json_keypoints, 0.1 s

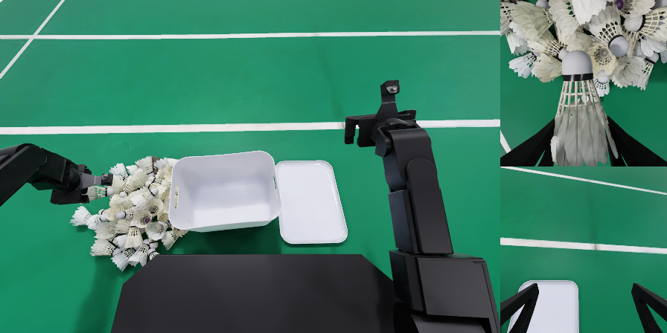R 601 -281 369, 83 -11 -54, -2 -98 17, 99. L 479 502 191, 9 14 -99, -98 -15 -11, 46. Base. Camera 219 24 798, 50 0 -86, 0 -100 0
{"right": {"points": [501.6, -267.6, 434.6, 602.3, -222.1, 358.9, 600.4, -339.4, 379.7]}, "left": {"points": [468.2, 484.6, 309.8, 446.2, 496.9, 187.8, 511.3, 506.7, 195.1]}, "base": [0.0, 0.0, 0.000]}

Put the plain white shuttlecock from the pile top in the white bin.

{"right": {"points": [501.4, -267.7, 434.2, 602.2, -222.1, 358.7, 600.4, -339.4, 379.5]}, "left": {"points": [470.9, 465.5, 344.8, 450.8, 478.9, 223.0, 513.6, 488.5, 230.5]}}
